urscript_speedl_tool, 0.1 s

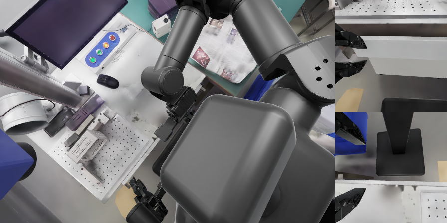R 69 728 84, 15 98 -11, -77 18 61, 105. L -164 898 -211, -49 78 39, 62 63 -48, 32. Camera 839, 0 99 16, 100 0 0

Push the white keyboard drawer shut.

speedl(in_tool([0.000, 0.000, 0.000, 0.00, 0.00, 0.00]), a=5) # right
rq_move(6) # right
speedl(in_tool([0.001, -0.005, -0.021, 0.00, 0.00, 0.00]), a=5) # left
rq_move(179) # left
